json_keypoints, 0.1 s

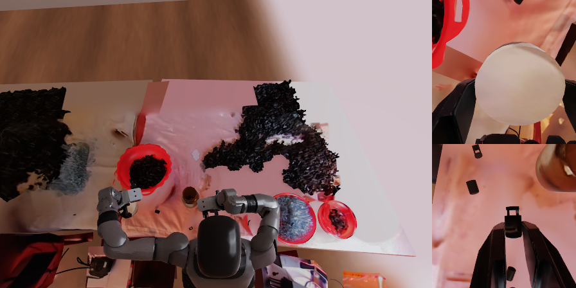R 200 35 100, -1 37 -93, 97 24 9, 13. L 185 368 141, 4 -14 -99, -94 -34 1, 69. Camera -115 14 1175, 51 1 -86, 3 -100 1
{"right": {"points": [201.5, -9.6, 211.5, 184.3, 31.2, 98.7, 216.5, 39.2, 101.6]}, "left": {"points": [179.9, 384.0, 260.2, 143.5, 352.4, 141.6, 226.9, 382.8, 141.2]}}

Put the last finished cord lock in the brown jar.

{"right": {"points": [223.4, 43.8, 244.1, 217.8, 68.4, 126.4, 236.7, 74.4, 128.4]}, "left": {"points": [180.0, 384.0, 260.3, 162.7, 359.4, 141.6, 207.9, 375.8, 141.4]}}
